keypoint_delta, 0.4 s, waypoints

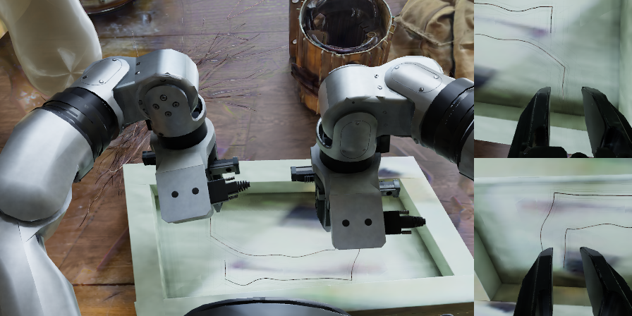R 72 613 249, 2 98 -22, -100 1 -4, 22. L -76 613 272, 8 95 -29, -100 6 -8, 24. Camera 712, -6 88 48, 100 6 0

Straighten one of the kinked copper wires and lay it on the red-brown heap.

R498508502497501500506501500 L501510502504499499495500498
